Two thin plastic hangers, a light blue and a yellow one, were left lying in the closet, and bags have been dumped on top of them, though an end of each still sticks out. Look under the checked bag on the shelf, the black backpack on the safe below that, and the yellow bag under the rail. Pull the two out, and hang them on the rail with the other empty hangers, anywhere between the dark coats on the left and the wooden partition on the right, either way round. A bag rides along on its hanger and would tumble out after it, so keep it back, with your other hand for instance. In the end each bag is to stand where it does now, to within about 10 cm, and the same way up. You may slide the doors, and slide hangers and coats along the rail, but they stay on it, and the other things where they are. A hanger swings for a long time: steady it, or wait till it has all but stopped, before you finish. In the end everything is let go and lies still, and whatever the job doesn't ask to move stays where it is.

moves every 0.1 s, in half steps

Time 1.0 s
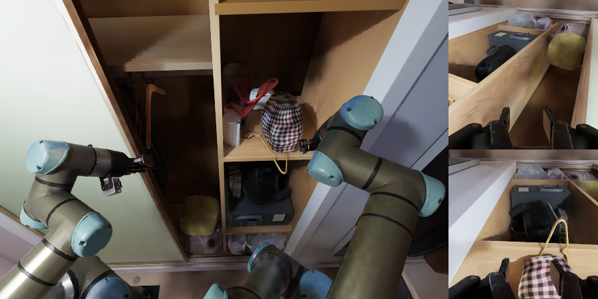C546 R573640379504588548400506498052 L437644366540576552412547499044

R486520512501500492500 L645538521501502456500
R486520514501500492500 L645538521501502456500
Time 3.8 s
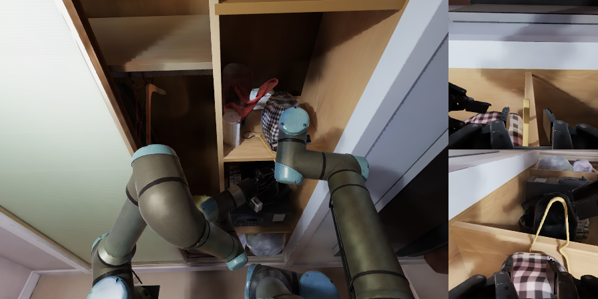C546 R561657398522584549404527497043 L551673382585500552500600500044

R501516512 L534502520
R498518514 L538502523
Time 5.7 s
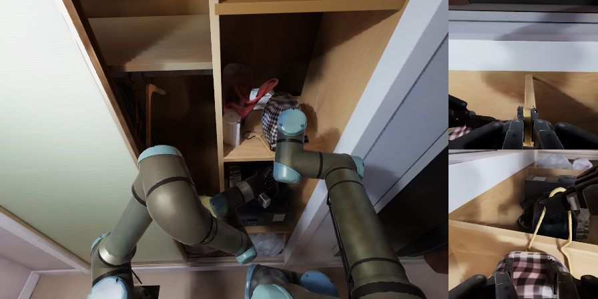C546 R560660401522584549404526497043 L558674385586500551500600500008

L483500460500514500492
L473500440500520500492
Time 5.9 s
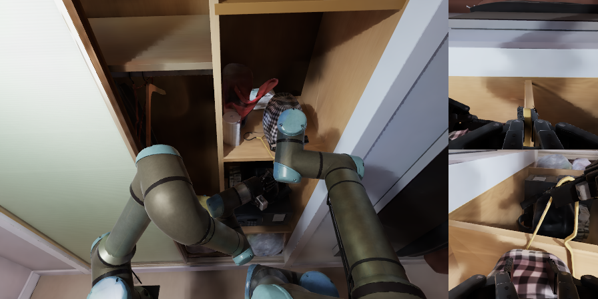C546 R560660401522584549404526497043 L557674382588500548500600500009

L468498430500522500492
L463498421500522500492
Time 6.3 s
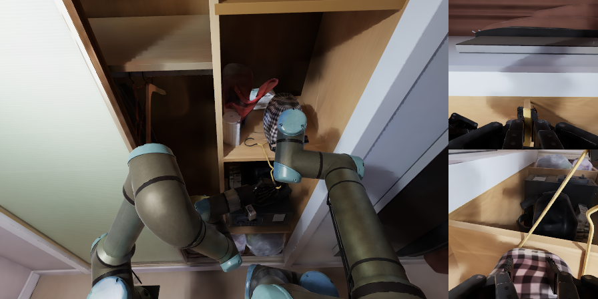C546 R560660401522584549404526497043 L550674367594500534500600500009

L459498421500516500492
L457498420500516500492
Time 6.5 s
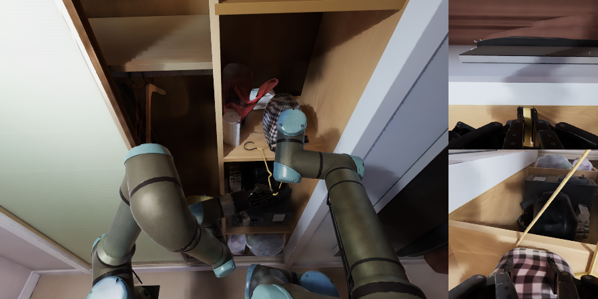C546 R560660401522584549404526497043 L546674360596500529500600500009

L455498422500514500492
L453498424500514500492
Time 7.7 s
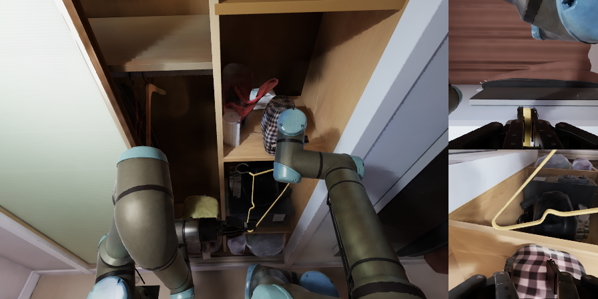C546 R560660401522584549404526497043 L522674326600501505499600500008

L497498496
hold
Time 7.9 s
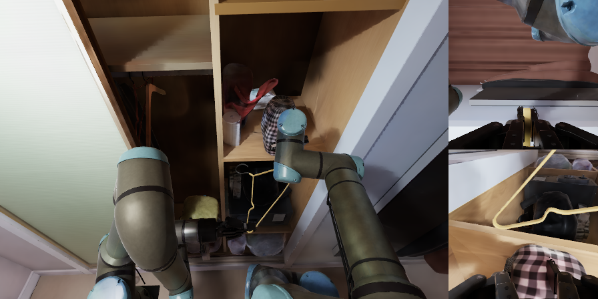C546 R560660401522584549404526497043 L521674325600501505499600500008

hold
R500500498 L498496500498502502492
R500500496 L496494498498502504492
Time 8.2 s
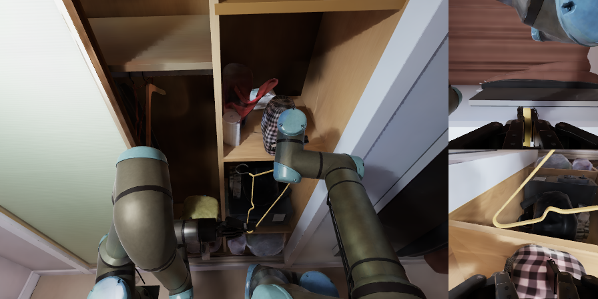C546 R561660401522584549404526497043 L521673325600501505499600500008

R499500488 L491490495497504512492
R500502482 L487488490496504516492
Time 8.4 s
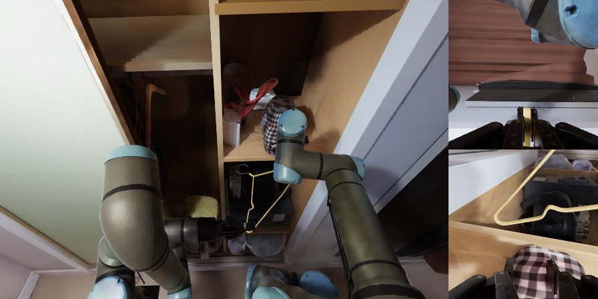C546 R560660400522584549404526497043 L521673325600505504495600499008

R499502474 L477482489493506521492
R500502470498502498500 L473482489493504525492
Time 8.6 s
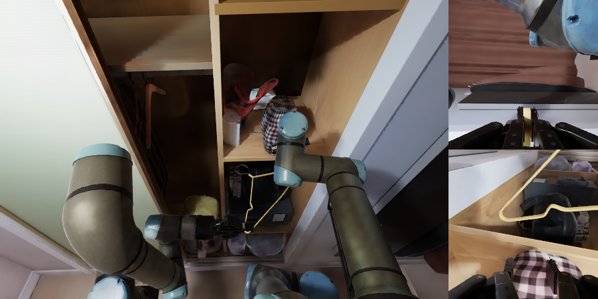C546 R560660397522584549404526497043 L519671324599512502488599496008

R500500468 L465482492493504527492
R500500470 L464484494493504527492
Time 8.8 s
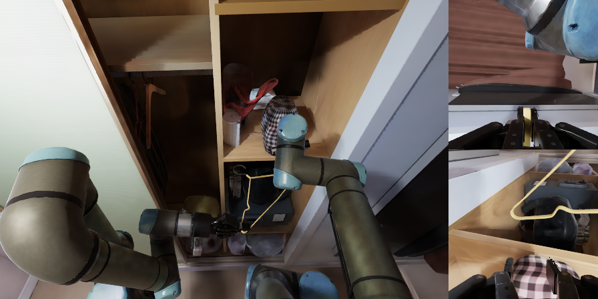C546 R560660395523584548404527498043 L515670323598522500478597494008

R499500474 L462486497493502525492
R499502476 L460484497493502525492
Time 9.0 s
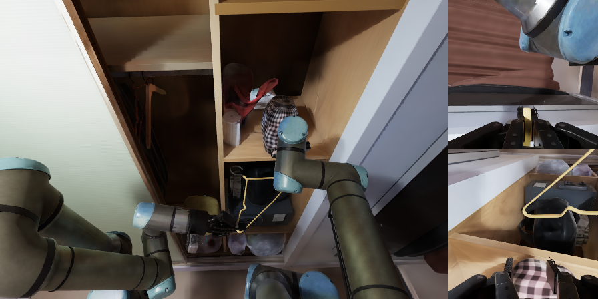C546 R560660392523584549404527498043 L512669323595530499470595492008

R500502480 L458482497493500525492
R500500484 L458482499493500525492
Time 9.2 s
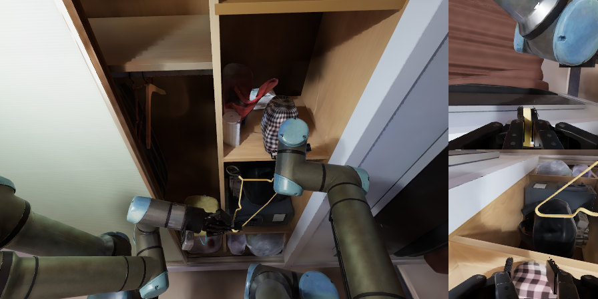C546 R560660390523584549404527498043 L508667322592538498462592490008

R499500490 L456480499493500527492
R499500492 L452482498493500527492
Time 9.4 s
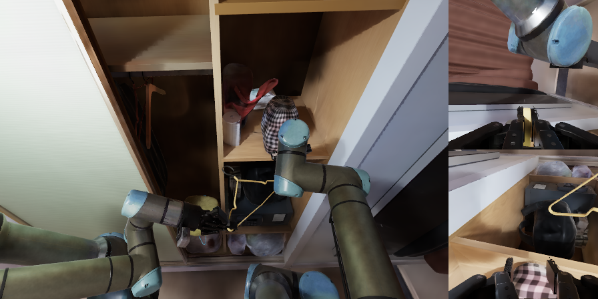C546 R560660390523584549404527498043 L504666322589546497454588488008

R501502494 L448478498492500529492
R501502494 L444478497494500530492
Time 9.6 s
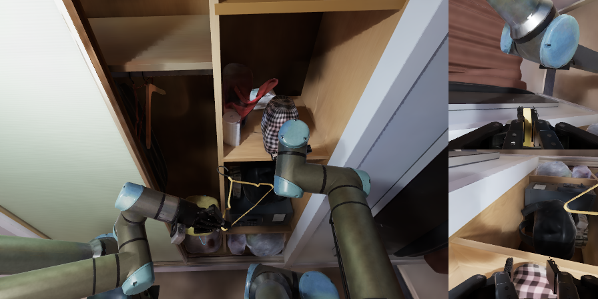C546 R560660389523584549404527498043 L499664322584554496446583486008

R500502496 L440474497494500532492
R498500496 L434472496494498532492
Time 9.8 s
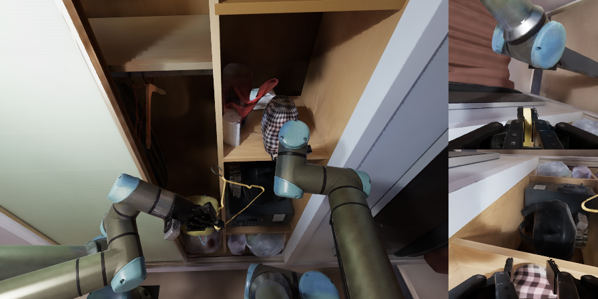C546 R560660389523584549404527498043 L493662322578563495437576484008

L428470499494498536492
L423468501494498537492
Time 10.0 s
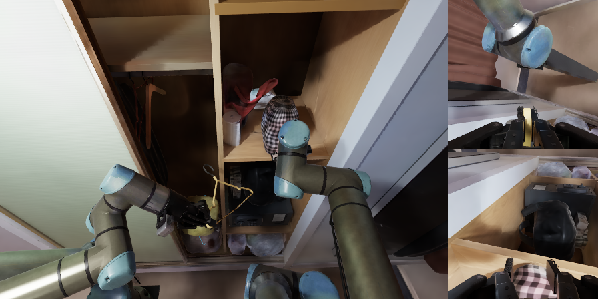C546 R560660389523584549404527498043 L486660322570571494429568482008

R500502498 L414462510497498542492
L408458515499498544492
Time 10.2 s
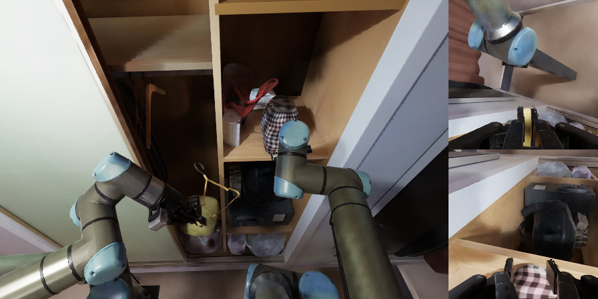C546 R560660389523584548404527498043 L478656322559580493420557481008

L402448547509498545492
L403446571517498546492
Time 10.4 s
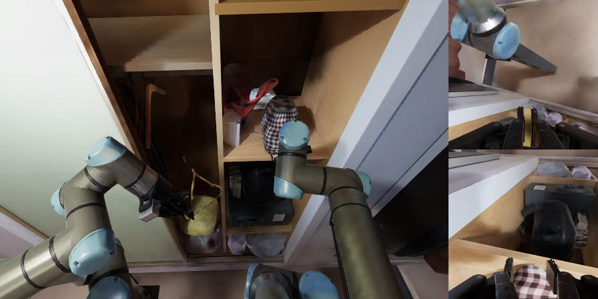C546 R560660388523584548404527498043 L469651327547588496413546482008

L417444605527498542492
L432446617532500538492
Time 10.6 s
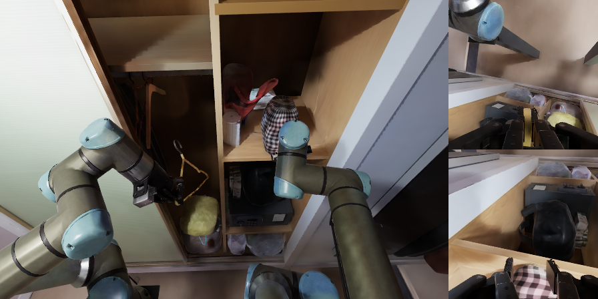C546 R560660388523584548404527498043 L462646337535594504408535485008

L444448630534502532492
L448448631535502530492
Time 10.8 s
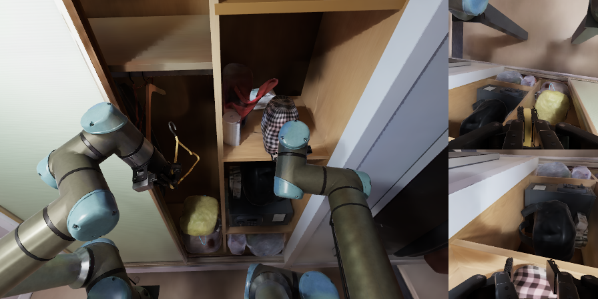C546 R560660388523584548404527498043 L457641349525596515404527489008

L452448631535502528492
L454446632537504531492
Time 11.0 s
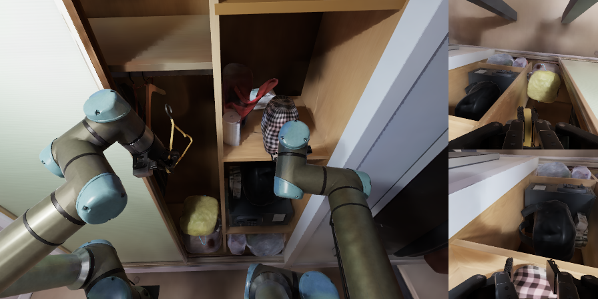C546 R560660388523584548404527498043 L452637361516595526402519492008

L457448624533504528492
L462450616531504526492
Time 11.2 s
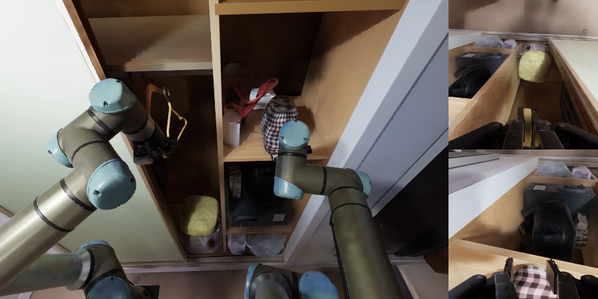C546 R560660388523584548404527498043 L448632372508593536401510495008

L469460595524502519492
L477466578520502517492
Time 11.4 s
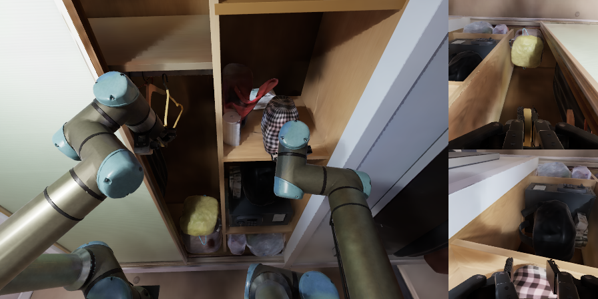C546 R560660388523584548404527498043 L445628381502590543400504497008

L484478550513500512492
L490484533509500507492
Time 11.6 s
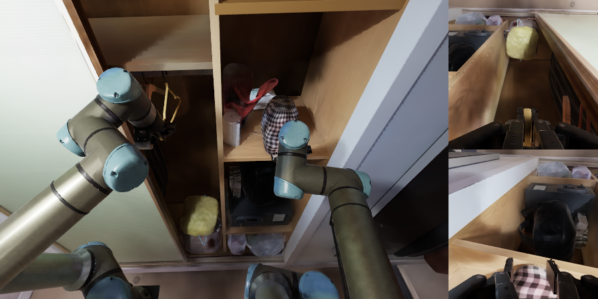C546 R560660388523584548404527498043 L444626385499589546400501497008

L494492515
L497496506
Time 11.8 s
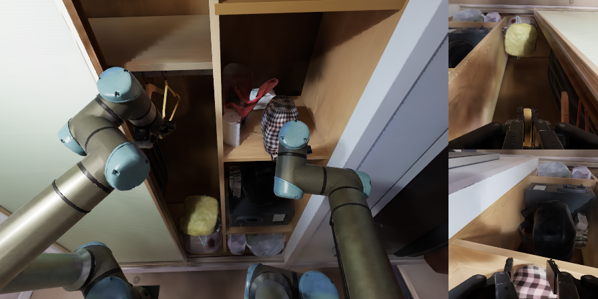C546 R560660388523584548404527498043 L443626387499588547400500497008

L500498502
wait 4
L501500510
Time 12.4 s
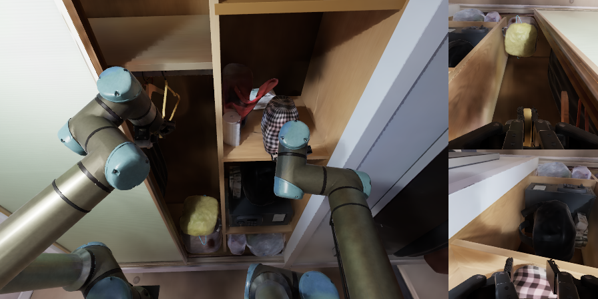C546 R560660388523584548404527498043 L443625387499588548400500497008

L500500520
L499500528
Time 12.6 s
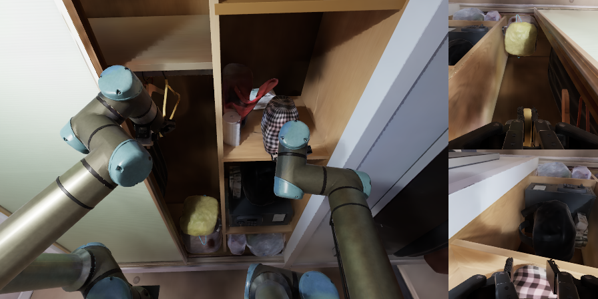C546 R560660388523584548404527498043 L443626389499588548400500497008

L498500530
L500500534
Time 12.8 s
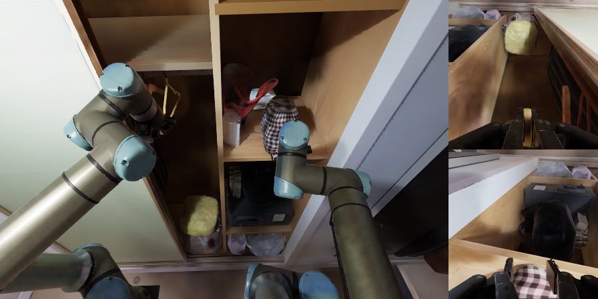C546 R560660388523584548404527498043 L443626392499588548400500497008

L499500538
L499500540
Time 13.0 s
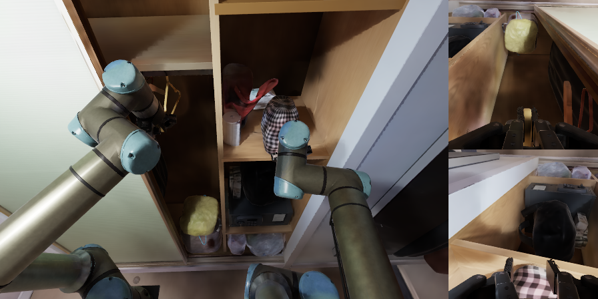C546 R560660388523584548404527498043 L443625395499588548400500497008

L499500540
L500502532
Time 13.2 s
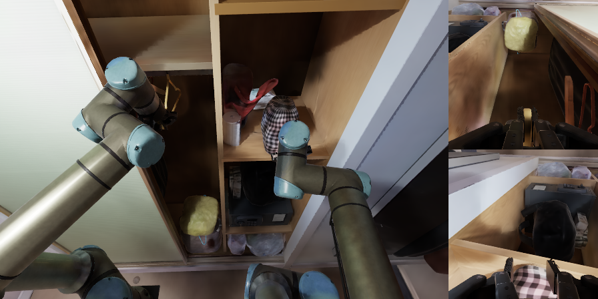C546 R560660388523584548404527498043 L443625398499588548400500497008

L499504526
L500506518
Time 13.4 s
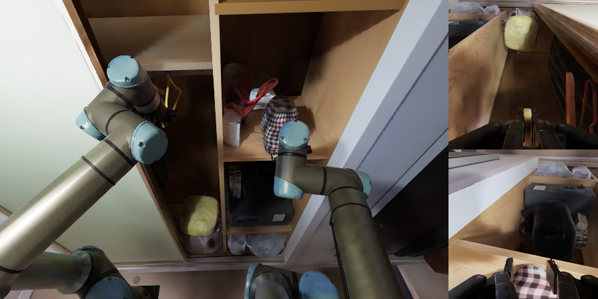C546 R560660388523584548404527498043 L443626401499588548400500497008

L500508516
L501512510
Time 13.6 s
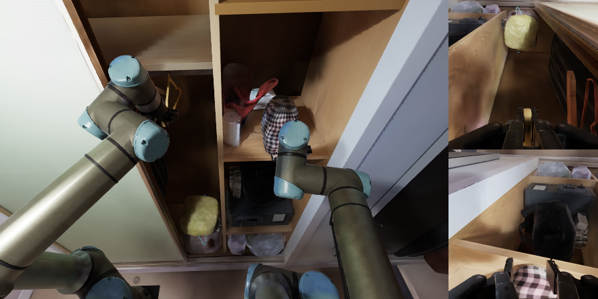C546 R560660388523585548404527498043 L443626403499588548400500497008

L499516506
L500524502
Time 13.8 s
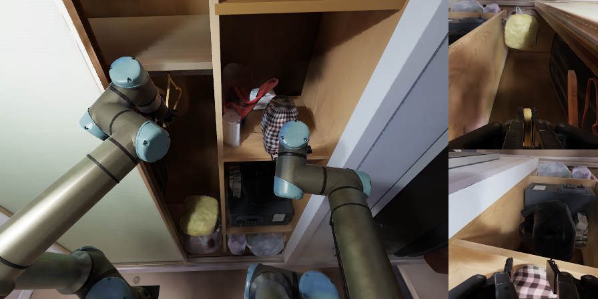C546 R560660388523585548404527498043 L443628403499588548400500497008

L500528502502500502492
L499532506506500501492
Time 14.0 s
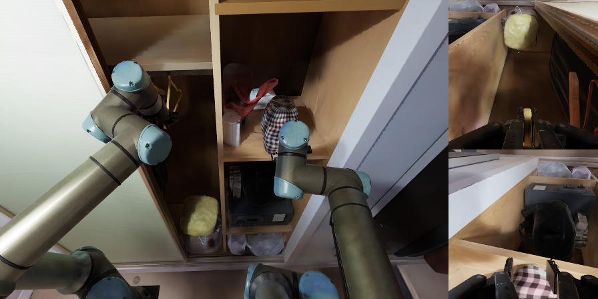C546 R560660388523585548404527498043 L443630403499587548400500497008

L499534510508500501492
L498538514510500499492
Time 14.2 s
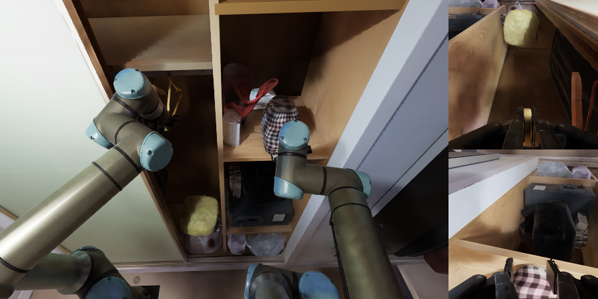C546 R560660388523585548404527498043 L443633405499586551400500497008

L498542516512500501492
L500546520516500502492
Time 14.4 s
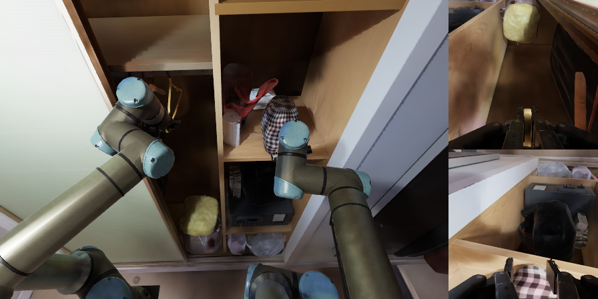C546 R560660388523585548404527498043 L443636406499584554400500497008

L499548524518500502492
L499548528520500500492
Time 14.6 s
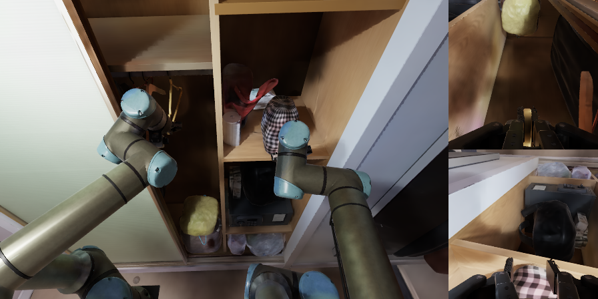C546 R560660388523585548404527498043 L443642409498580560400500497008

L499548528520500500492
L499542524516502500492
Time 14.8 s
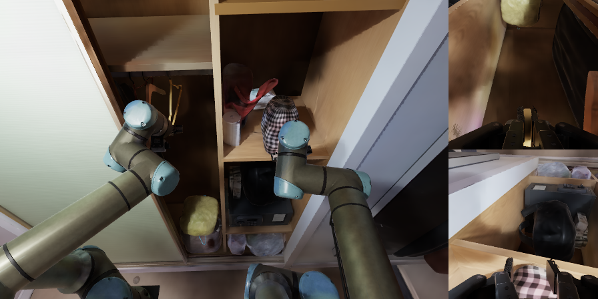C546 R560660388523585548404527498043 L443646411498576565400500497008

L499538522514502502492
L499522512508500501492
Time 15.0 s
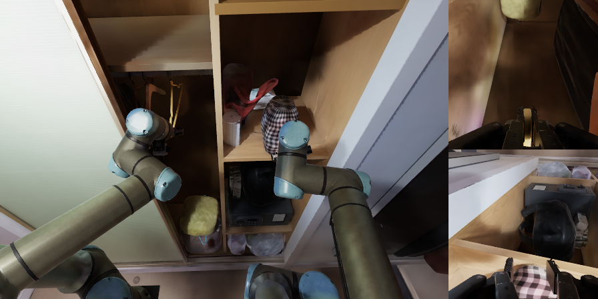C546 R560660388523585548404527498043 L443648413498573568400500497008

L500512504
hold
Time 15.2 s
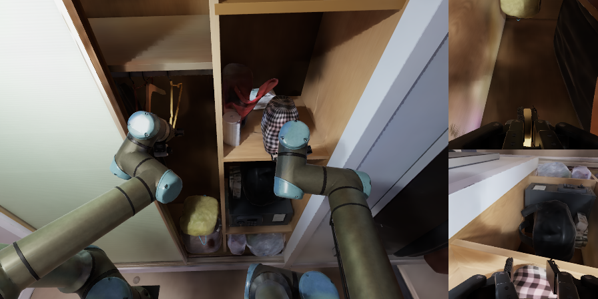C546 R560660388523585548404527498043 L443649414498573569400500497008

hold
hold
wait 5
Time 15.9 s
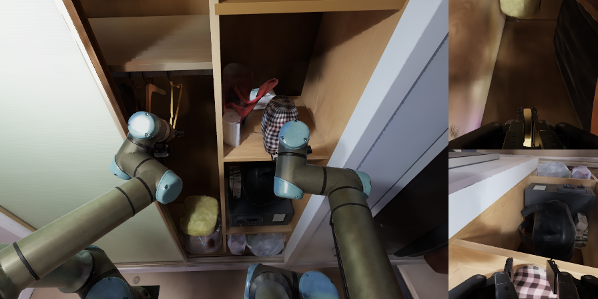C546 R560660388523585548404527498043 L443649414498573568400500497008

L500500500500500500540
R498500500 L500500500500500500540
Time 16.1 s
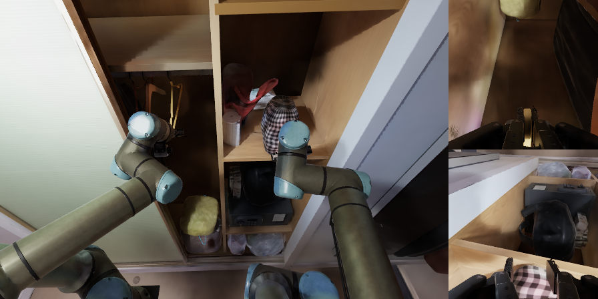C546 R560660388523585548404527498043 L443649414498573568400500497014

L500500498500500500540
R498502500 L500500498500500500540
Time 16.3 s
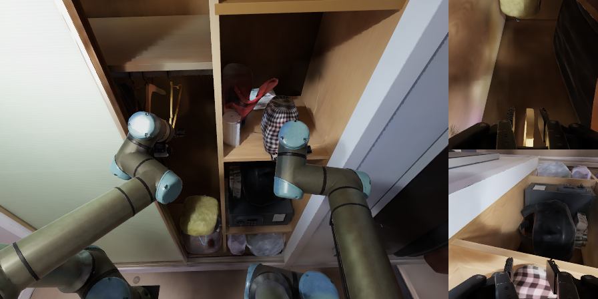C546 R560660388523584548404527498043 L443649413498573568400500497037

R496508500500498504500 L501502494500500500534
R490516499501496510500 L499502490500500500522
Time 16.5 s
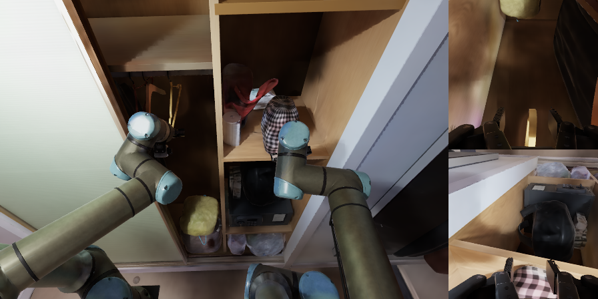C546 R560661388521585548403526497043 L443649413498573568400500497060

R476536501501492524500 L501500472500500500510
R462550501502488534500 L501500458
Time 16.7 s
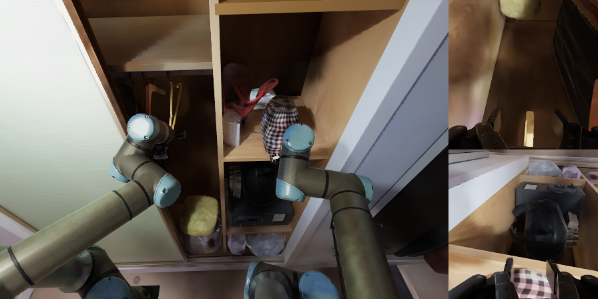C546 R557665388513586549402518494043 L443650410498573568400500497066

R443574501504482551500 L503498422
R432588500505478561500 L502496398
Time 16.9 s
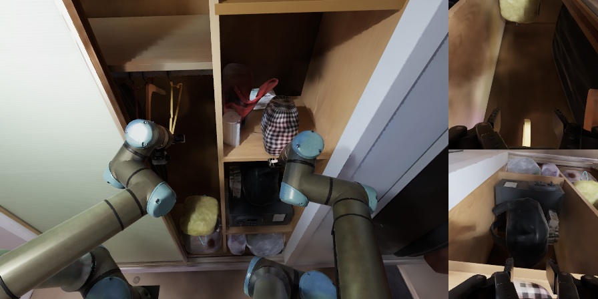C546 R552672388495586550401501489043 L443650403498573568400500497066

R422602499506476569500 L507510394498502500500
R418604498508476571500 L510530413
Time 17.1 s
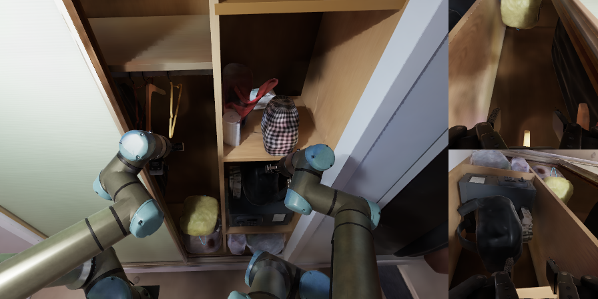C546 R544682388472582551404479481043 L444651393498573568400500497066

R416606496507476573500 L513558441494502501500
R418602494509476576500 L513572459492502503500
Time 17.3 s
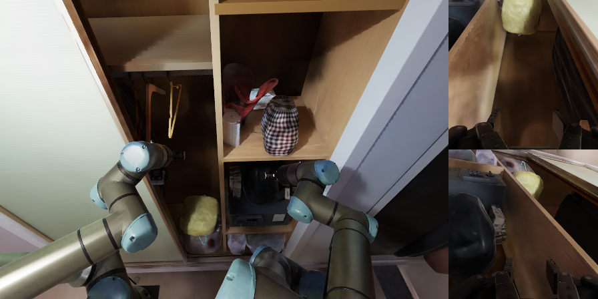C546 R536691388450571550414458473043 L445656388498575567400499498066

R417600490509478576500 L510592481488502503500
R415598488509482576500 L510600487488504503500
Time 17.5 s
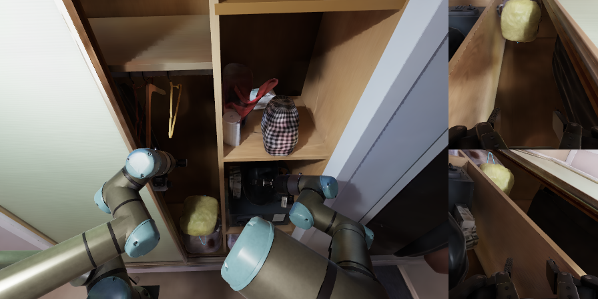C546 R529701387431554547429439465043 L446665386498577564400498499066

R411594485510486572500 L504608498488504503500
R409592483510490570500 L502608500488504503500
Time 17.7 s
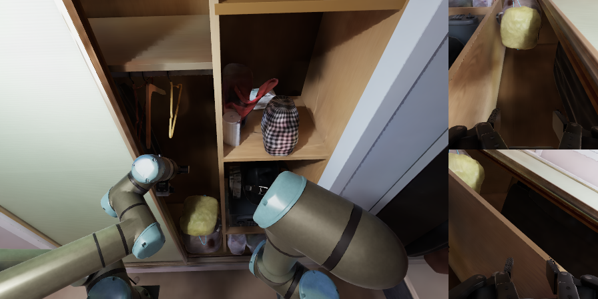C546 R520709385418535545446426461043 L446674386498580561400498500066

R407588483509496561500 L501608506486502502500
R405586485505498557500 L501604506486502502500
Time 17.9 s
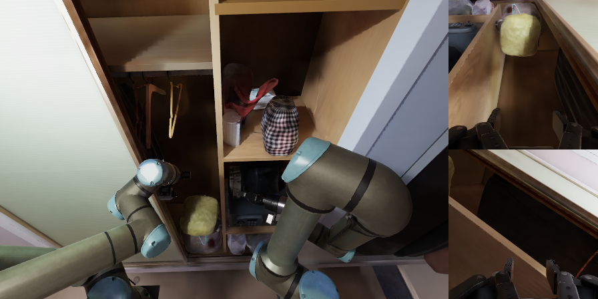C546 R512718384412517545462418458043 L446684386498582557400497501066

R399588486502504549500 L499604510488502503500
R407580489503506543500 L499606510488502503500
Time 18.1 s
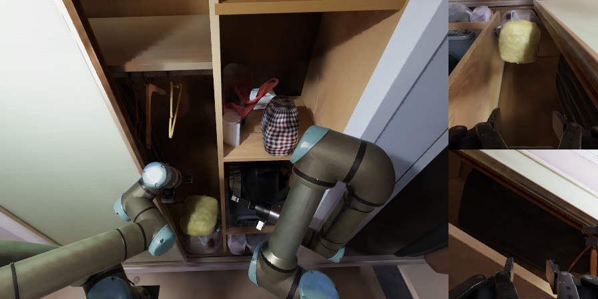C546 R503726383411502546475413457043 L446694387498584554400496502066

R429562491499510526500 L499568506492502501500
R428568497498514518500 L497566506492502501500
